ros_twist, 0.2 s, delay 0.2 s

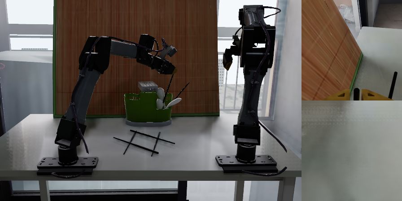R 272 -354 296, 44 2 -90, 0 -100 -2, 93. L 445 -97 262, 33 -86 -37, -94 -30 -16, 5. Camera -950 37 483, 97 -1 -26, -2 -100 0

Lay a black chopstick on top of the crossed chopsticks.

right_twist: {linear: {x: 0.000, y: 0.000, z: 0.000}, angular: {x: 0.00, y: 0.00, z: 0.00}}
right_gripper: {position: 0.093}
left_twist: {linear: {x: -0.045, y: -0.069, z: 0.205}, angular: {x: -0.03, y: -0.23, z: 0.14}}
left_gripper: {position: 0.000}
